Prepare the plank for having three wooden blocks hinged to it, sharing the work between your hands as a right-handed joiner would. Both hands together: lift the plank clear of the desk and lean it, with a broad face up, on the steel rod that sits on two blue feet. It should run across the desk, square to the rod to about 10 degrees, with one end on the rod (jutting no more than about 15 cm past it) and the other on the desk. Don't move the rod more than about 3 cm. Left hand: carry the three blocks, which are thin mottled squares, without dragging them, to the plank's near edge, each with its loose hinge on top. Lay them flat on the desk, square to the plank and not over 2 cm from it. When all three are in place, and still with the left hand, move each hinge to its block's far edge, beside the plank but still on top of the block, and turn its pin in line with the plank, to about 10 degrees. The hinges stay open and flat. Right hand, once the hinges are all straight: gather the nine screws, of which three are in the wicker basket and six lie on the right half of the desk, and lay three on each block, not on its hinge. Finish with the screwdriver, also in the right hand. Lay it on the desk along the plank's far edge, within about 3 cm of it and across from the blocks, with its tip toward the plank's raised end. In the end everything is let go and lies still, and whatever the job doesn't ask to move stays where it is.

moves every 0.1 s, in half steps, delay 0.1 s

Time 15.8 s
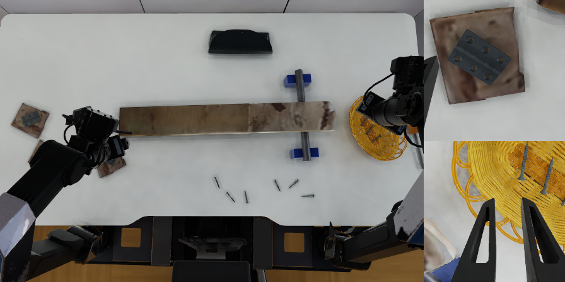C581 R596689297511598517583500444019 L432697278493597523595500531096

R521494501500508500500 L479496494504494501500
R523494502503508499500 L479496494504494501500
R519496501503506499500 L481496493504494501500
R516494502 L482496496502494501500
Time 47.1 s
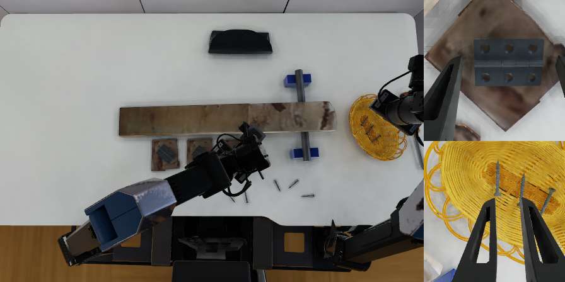C581 R602688298512598516579500439019 L515707275525593527573500432064

L500516500
L498512499498500499473
L499506497498500499473
L498506495497500501485
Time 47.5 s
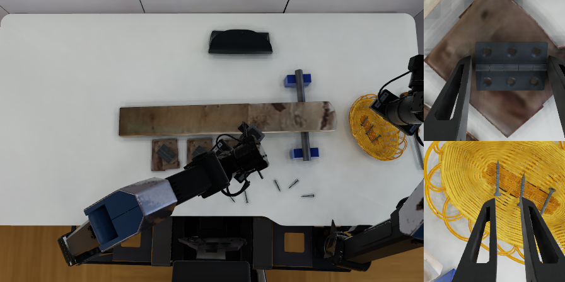C581 R602688298512598516579500439019 L515707275526592528574500432045

L499506496497500501492
L499506496497500501492
L499506496497500501492
L499488496
L499470496
L502474501
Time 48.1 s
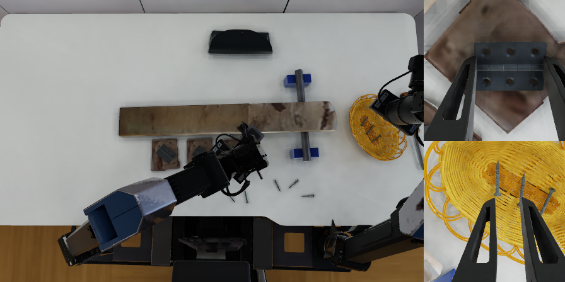C581 R602688298512598516579500439019 L514706275524593527573500432045

L506484502
L502494501
L500496500
L500496500
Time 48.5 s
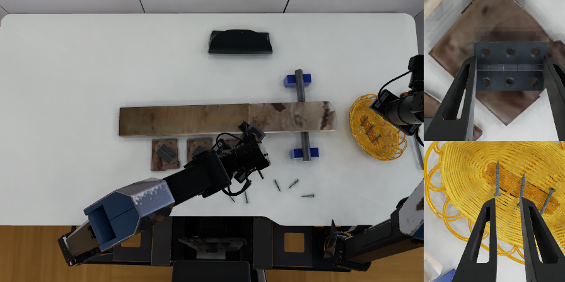C581 R602688298512598516579500439019 L515704275525593527573500432045

L499496502
hold
L500498506503484499490
L498500510502470501490
L500500511500466500490
L501506509500466500490
L500506511502466501490
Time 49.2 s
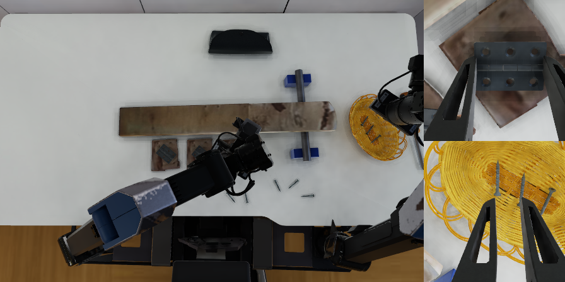C581 R602688298512598516579500439019 L514704277519593533588499452045

L500504511501466503490
L500502511499466502490
L502502513500466500490
L502504513502464501490
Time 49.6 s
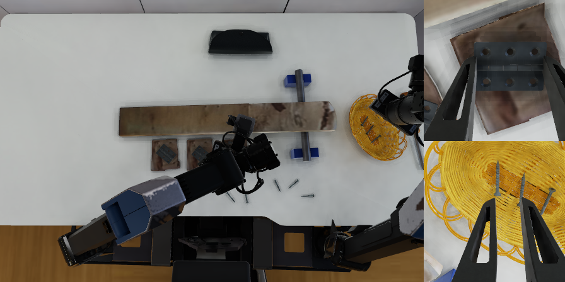C581 R602688298512598516579500439019 L513704280509593536597499476045

L500506513502464501490
L501510509500474500490
L502514507500484500490
L500514506501484503490
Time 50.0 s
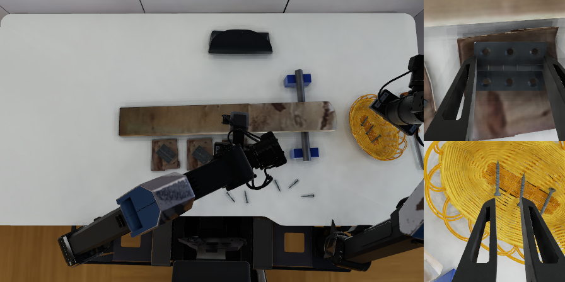C581 R602688298512598516579500439019 L514706282503593537600499496045

L499510504501490503490
L501506503
hold
hold
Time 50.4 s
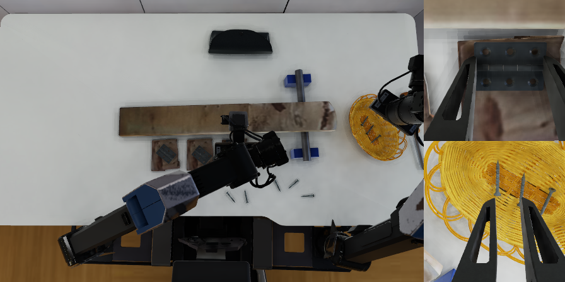C581 R602688298512598516579500439019 L513707282500593537600500500045

hold
L500500500500500500516
L500498500500500500516
L500496500500500500511
L502496501
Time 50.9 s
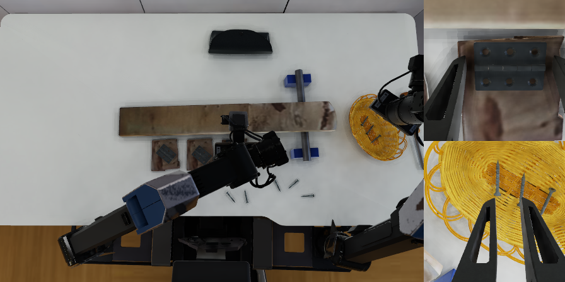C581 R602688298512598516579500439019 L513707282500593537600500500060

L496476501501502496500
L492458499504504495500
L477458494499518497500
L467468492496530499500
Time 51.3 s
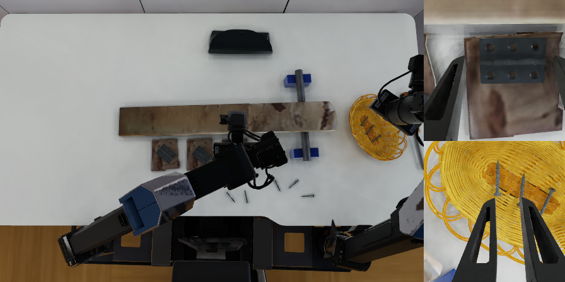C581 R602688298512598516579500439019 L512703282502593538600499497060

L454486492493534502500
L451492493492534504500
L452496491492534504500
L455498490493536502500
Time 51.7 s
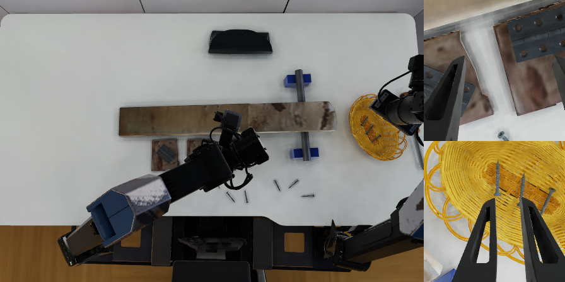C581 R602688298512598516579500439019 L504700279511594531595500467060

L458498493493532502500
L463498495495526502500
L472498496495520502500
L482498498497510501500
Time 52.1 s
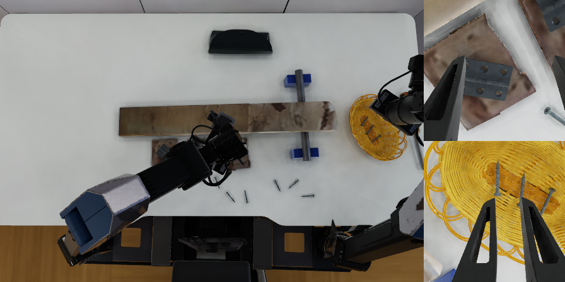C581 R602688298512598516579500439019 L498700278514596526587500450060

L485498499497508501500
L486498497497512501500
L484500498497514501500
L484498498497514501500
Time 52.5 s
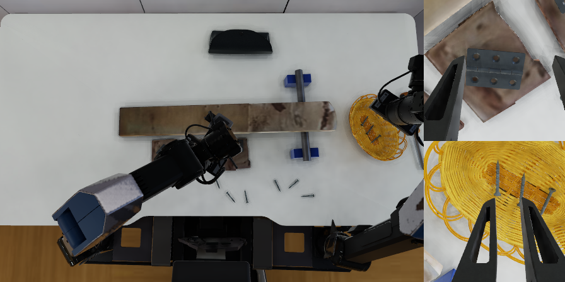C581 R602688298512598516579500439019 L495700277515596522581501441060

L484498498497512501500
L485498499498510499500
L490498498
L496498501
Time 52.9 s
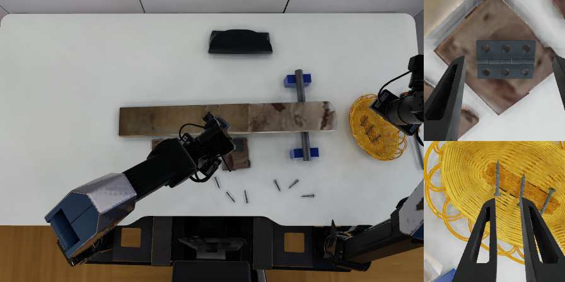C581 R602688298512598516579500439019 L492700276516597520577501436060

hold
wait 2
L496514494
L493530489
L491536488
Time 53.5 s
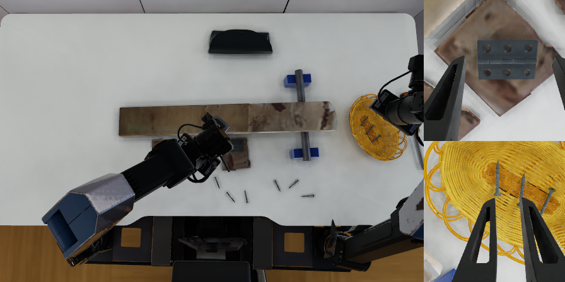C581 R602688298512598516579500439019 L492703276517596520577500436060

L495534492
L498520495
L498514495
L501514498
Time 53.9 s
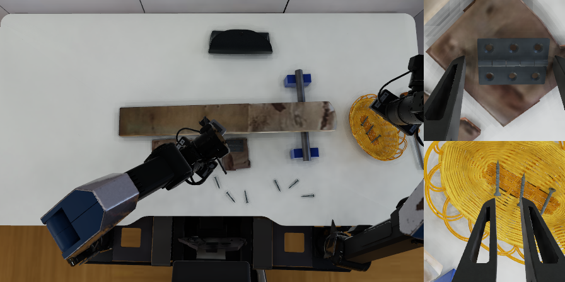C581 R602688298512598516579500439019 L491707275517596520577500436060

L501512498499498502477
L501506498499498502477
L501504496497500501487
L501504496498500499492
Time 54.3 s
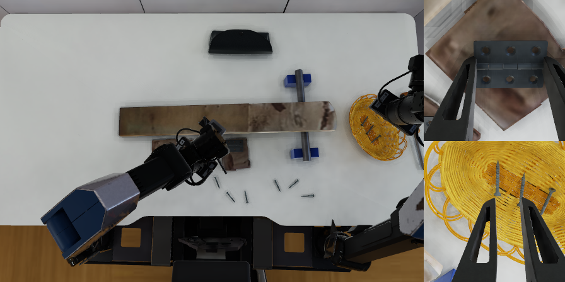C581 R602688298512598516579500439019 L491707276517596521577500437045

L501504496498500499492
L501504496499500502492
L499486496
L501470498
L501472503
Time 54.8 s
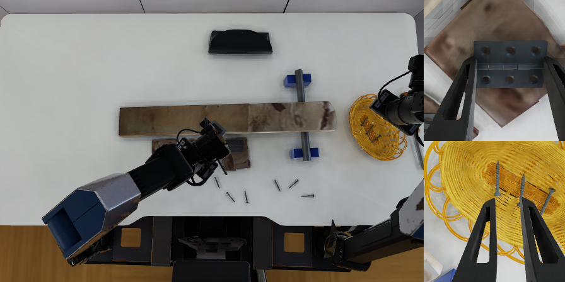C581 R602688298512598516579500439019 L491707275515597520577501436045

L503484503
L499492502
L499492502
L499492502
L501492503
L501494503
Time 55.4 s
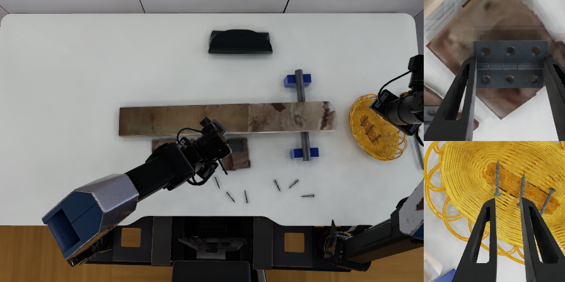C581 R602688298512598516579500439019 L491705275516597520577501436045

hold
hold
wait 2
L498500506500486500490
L498502510500472500490
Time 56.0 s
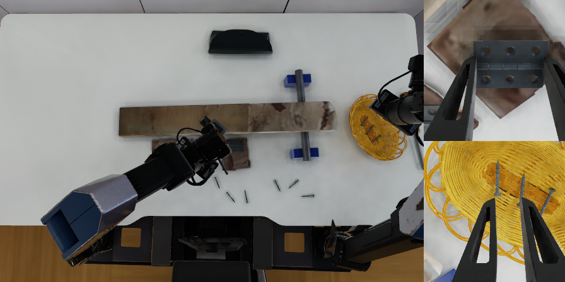C581 R602688298512598516579500439019 L491704275516597520580500440045

L498504512500468500490
L498506512500468500490
L498506512499468502490
L500506513499468502490
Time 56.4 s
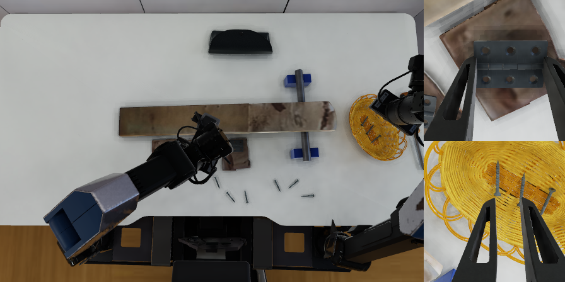C581 R602688298512598516579500439019 L491704277512596524591499459045

L500506513499468502490
L500506513499468502490
L500508513499468502490
L499508515499468502490
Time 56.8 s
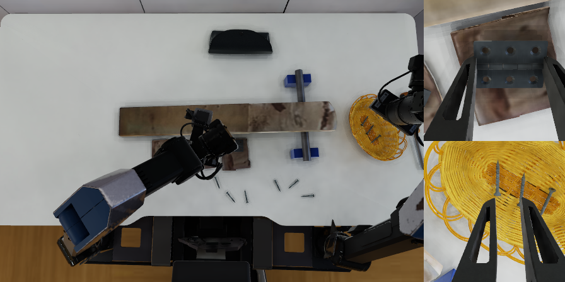C581 R602688298512598516579500438019 L490704280505597525599499485045

L498514510499476502490
L499516508502484501490
L498518506501488503490
L499514504499494502490
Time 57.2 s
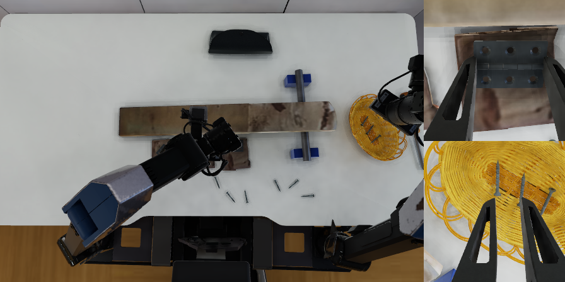C581 R602688298512598516579500438019 L490706281501597526600499498045

L499510502
L499504502
L499502502
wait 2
L498502499500500500516
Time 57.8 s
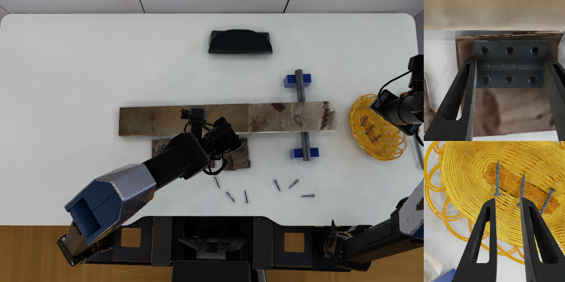C581 R602688298512598516579500438019 L490707282500597526600500500045

L500500500500500500516
L500498500500500500511
L500496500
L492474497500502500500
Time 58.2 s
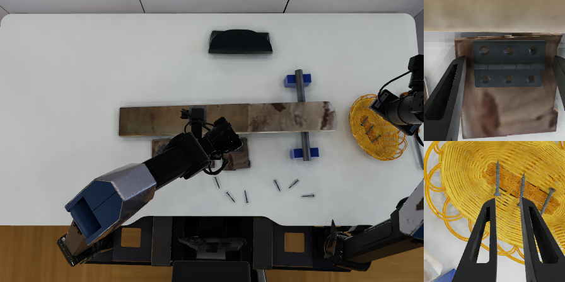C581 R602688298512598516579500438019 L490707282500597526600500500060

L486452497500506500500
L475456497501520498500
L468470495501532496500
L457488491500534500500
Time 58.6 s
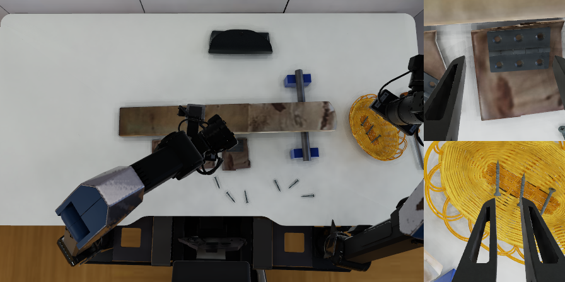C581 R602688298512598516579500438019 L486701281503597526599500486060

L457494491500534500500
L457498491500534500500
L457498491501534498500
L460498492501532498500
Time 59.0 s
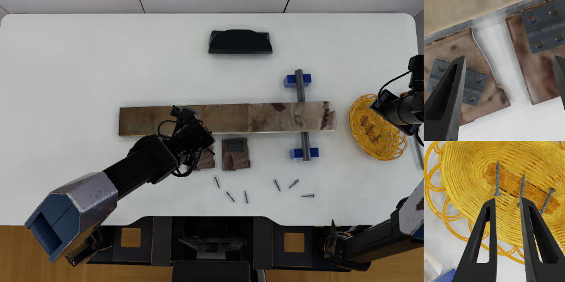C581 R602688298512598516579500438019 L478700279510597524592501460060

L464498493500526500500
L472498494500520500500
L484500496499510497500
L488498498499508497500
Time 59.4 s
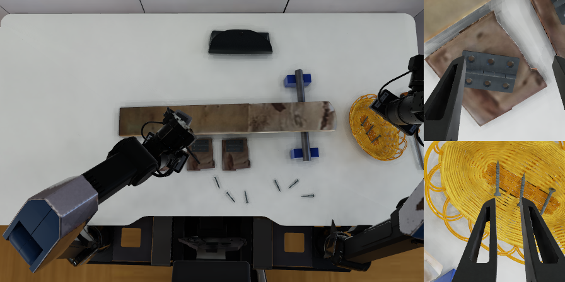C581 R602688298512598516579500438019 L473700278513597522585500448060

L486498497500512500500
L484498496500514500500
L485498495501514498500
L484500496501512498500
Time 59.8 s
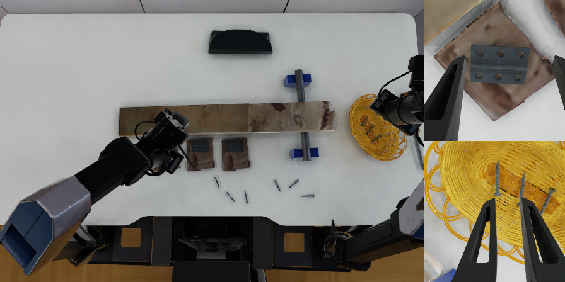C581 R602688298512598516579500438019 L470700278515597520580500440060

L486498497500510500500
L494498500
hold
hold
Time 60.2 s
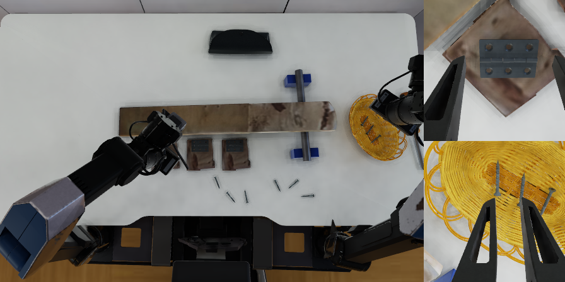C581 R602688298512598516579500438019 L469700278516597520577500436060

hold
L496514492
L492530486
L492536486
L495532490
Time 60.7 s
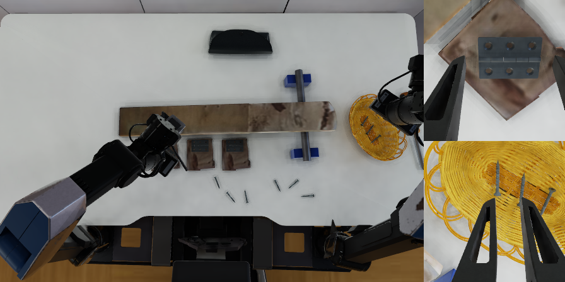C581 R602688298512598516579500438019 L468703277516597520577500436060

L498520495
L499516496
L501514498
L501510498500500500477
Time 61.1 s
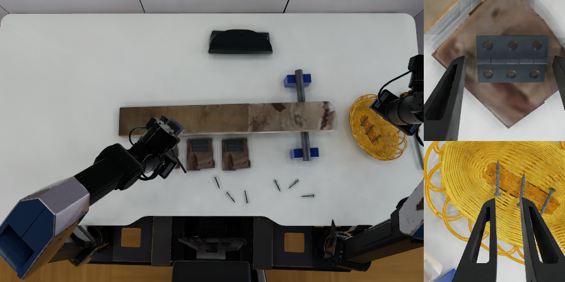C581 R602688298512598516579500438019 L467707276517597520577500436060

L501506498500500500477
L501504498500500500488
L501504498500500500492
L501504498497500501492
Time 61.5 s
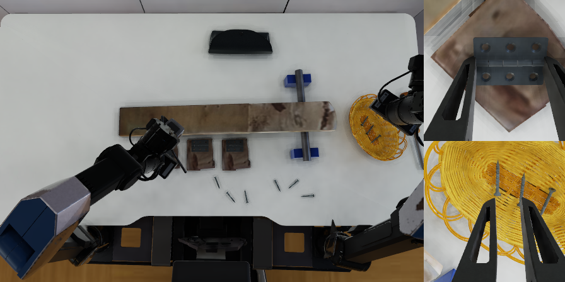C581 R602688298512598516579500438019 L467707276517596521577500436046

L501504498497500501492
L501486498
L501470498
L502472501
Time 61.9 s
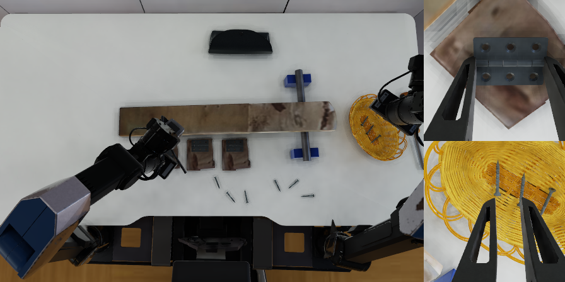C581 R602688298512598516579500438019 L467706275515597519577500436046

L503484503
L502494501
L502494501
L502494501
L502494501
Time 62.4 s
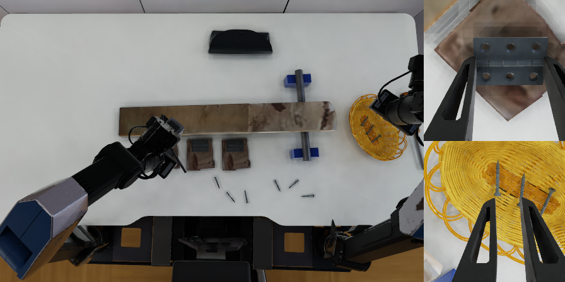C581 R602688298512598516579500438019 L467705276516597519577500436046

L502496501
hold
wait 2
L499500502500486500490
L498502506500472500490
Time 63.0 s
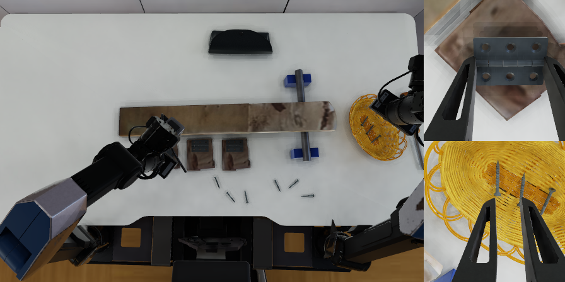C581 R602688298512598516579500438019 L467704276516597519580499440046

L498502510502468501490
L498504510502468501490
L498504510501468503490
L497506508499468502490
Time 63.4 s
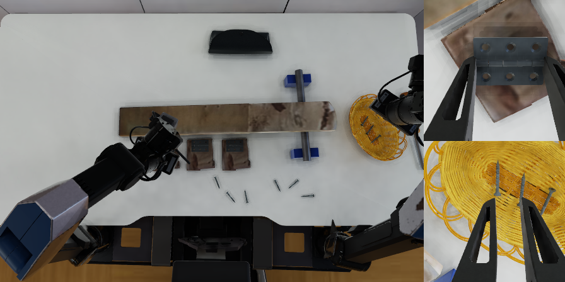C581 R602688298512598516579500438019 L467704278511596524592499461046

L499506508499468502490
L498504510499468502490
L498506510499468502490
L498508510501468503490
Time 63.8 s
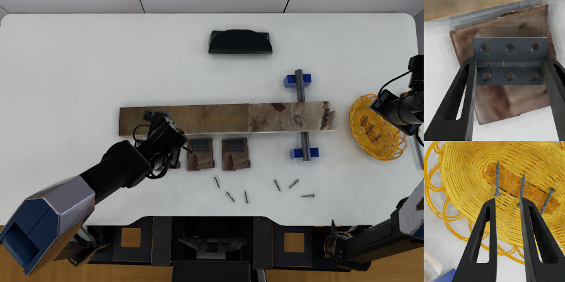C581 R602688298512598516579500439019 L467704279506597525598498482046

L497514508501476503490
L498518506499484502490
L498516506499486502490
L498512506499492502490
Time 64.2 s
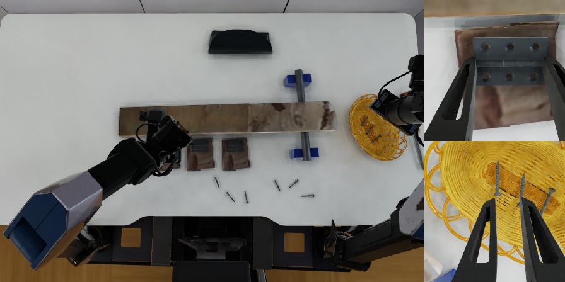C581 R602688298512598516579500438019 L466706280501597526600499500046

L499506504
L497504501
hold
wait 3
L499502502499500502515
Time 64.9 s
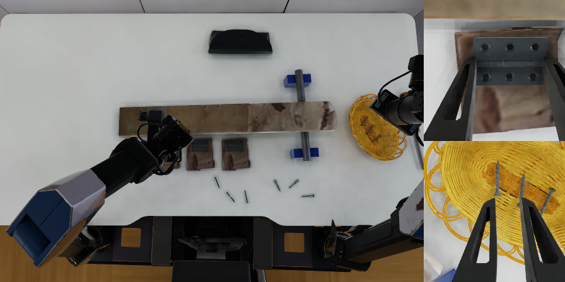C581 R602688298512598516579500438019 L466707281501597526600499500046

L499500502499500502515
L500498500500500500511
L500494500
L490472498
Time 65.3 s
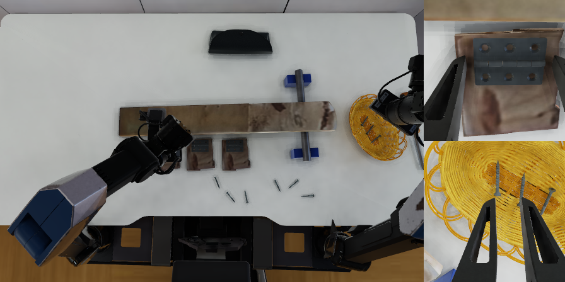C581 R602688298512598516579500438019 L466707281500597526600500500060

L482448498
L462442499503496499507
L448452498503492499507
L434464493500492500510
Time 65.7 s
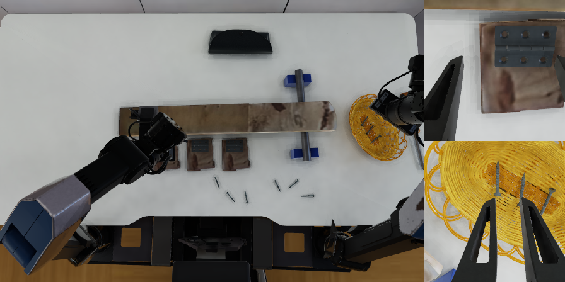C581 R602688298512598516579500438019 L460698280499597526600500503066

L431470492500492500507
L429472491501492498509
L429472489499492497506
L429470491501490498509
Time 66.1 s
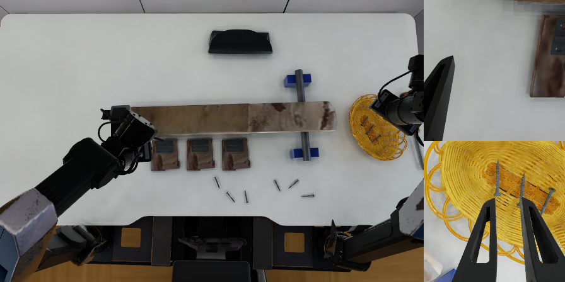C581 R602688298512598516579500438019 L446693279498597526600500507078

L429472491500490500506
L429472489500492500509
L431472490501492498506
L458482493501494498500
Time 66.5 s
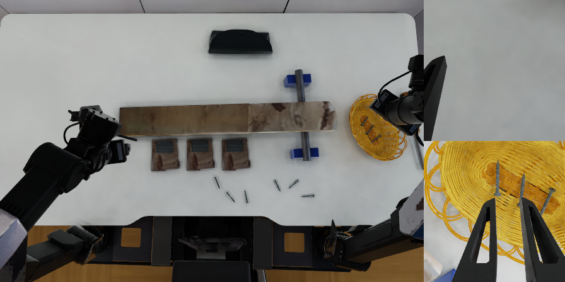C581 R602688298512598516579500438019 L435689277496597526599501512087

L462484494501494498506
L460482494498496499506
L457482495500492500500
L475486499
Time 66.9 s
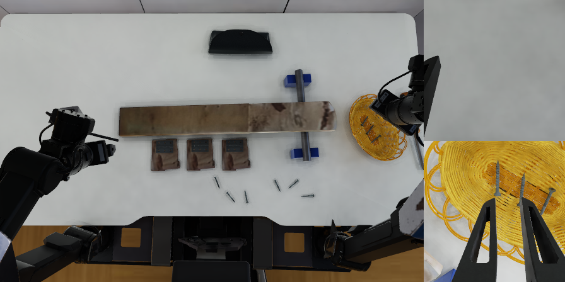C581 R602688298512598516579500438019 L426686276495597525599501515094

L480490497
L480490497
L480488497
L482490498
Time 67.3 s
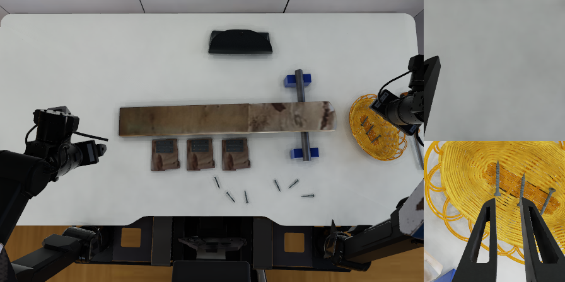C581 R602688298512598516579500438019 L421684276495597525599501517094

L484492496
L486492497
L486490497501498498500
L485490499
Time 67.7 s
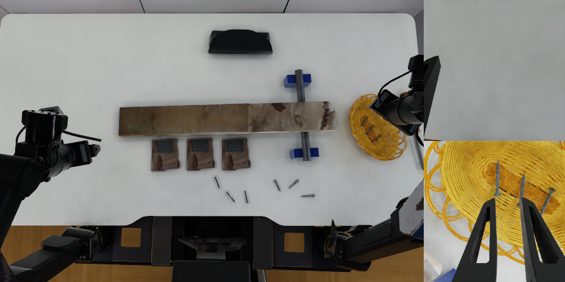C581 R602688298512598516579500438019 L418683275495597525598500517094

L492494499
L498496499
hold
hold
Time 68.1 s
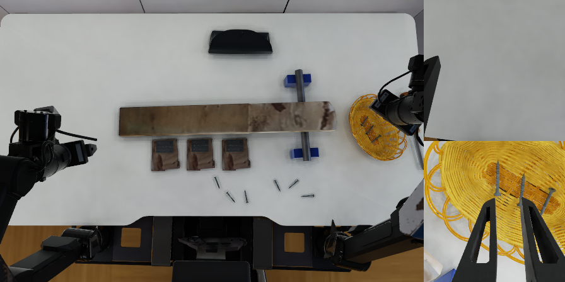C581 R602688298512598516579500438019 L417682275495597525598500518094

R496522501
R492546499
R489560494
R487562495
R489556496
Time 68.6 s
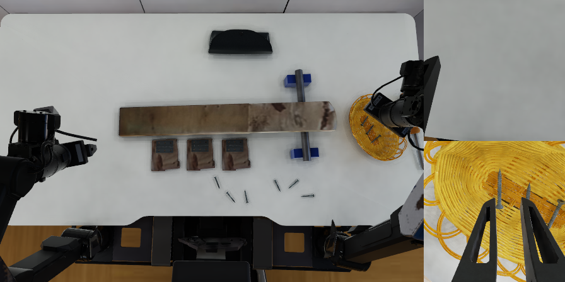C581 R601697298513598518578501438019 L417682275496597526598500518094

R491552497
R494540498
R496530499
R496518499498500499481
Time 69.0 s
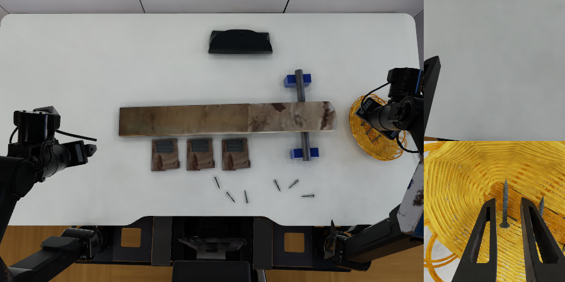C581 R601704298512598518579501438019 L417682275496597526598500518094

R496510499498500499481
R496506499498500499493
R497506497
R497506497
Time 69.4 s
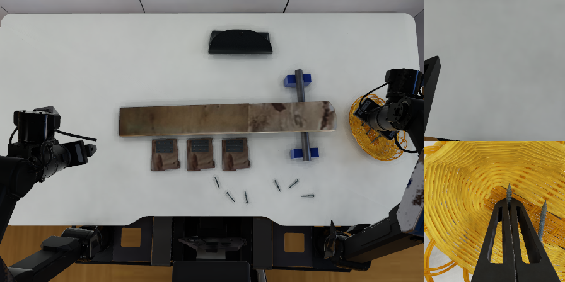C581 R601705298513598518578501438004 L417682275496597526598500518094

R497506497
R497488497
R499472497
R499454502
R502442507
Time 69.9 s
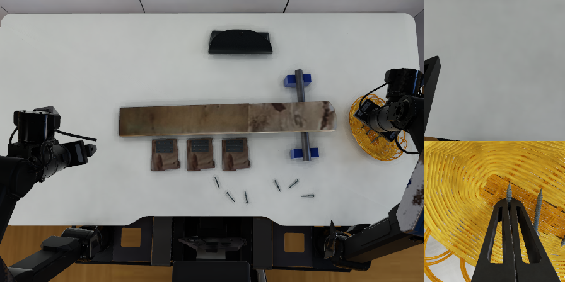C581 R600702296513598514578499438004 L417682275496597526598500518094

R502436507
R502434507
R502432507
R502432505
